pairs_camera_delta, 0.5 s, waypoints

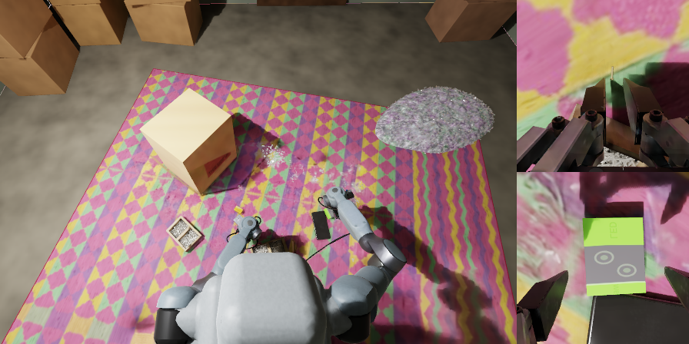R 430 219 1430, 21 35 91, 33 85 -41, 82. L -46 375 1386, -1 44 90, 69 -65 32, 15. Camera 1440, 1 -44 -90

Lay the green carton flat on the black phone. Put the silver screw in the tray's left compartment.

R: position x=+9 y=+13 z=+32 rotation rx=-0.4 ry=-0.1 rz=-1.0 grip=+1 | L: position x=-2 y=+8 z=+17 rotation rx=-0.1 ry=-0.2 rz=-0.1 grip=-1
